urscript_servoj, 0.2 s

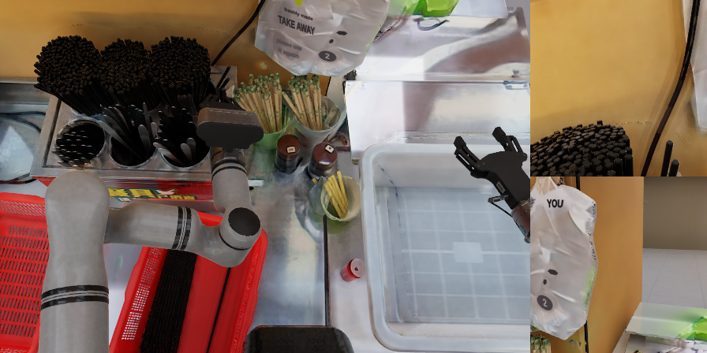R joints 1 108 -42 -122 -110 -76 150, 424 -338 338, 93 22 -29, 23 -97 1, 66. L joints -80 -86 158 99 166 92 -278, 547 125 290, 92 15 -35, 3 -94 -34, 6. Camera 122 37 975, 35 0 -94, 0 -100 0
servoj([0.0110, 1.8896, -0.7330, -2.1311, -1.9235, -1.3213, 2.6210]) # right
rq_move(0) # right
servoj([-1.3983, -1.5005, 2.7515, 1.7333, 2.8993, 1.6034, -4.8589]) # left
rq_move(234) # left

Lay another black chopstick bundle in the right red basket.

servoj([-1.4365, -1.4772, 2.7548, 1.7502, 2.8507, 1.6052, -4.8664]) # left
rq_move(255) # left
